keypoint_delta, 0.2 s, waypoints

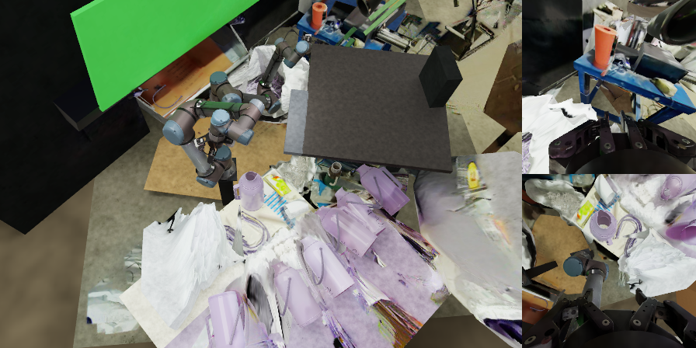R -224 1677 959, -22 97 -6, -19 -11 -98, 87. L 388 2051 2039, 36 70 62, 93 -24 -27, 26. Camera 2481, 1 89 46, 100 -1 0

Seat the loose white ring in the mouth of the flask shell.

R501500500499500495500500504 L516453386539489464557499472
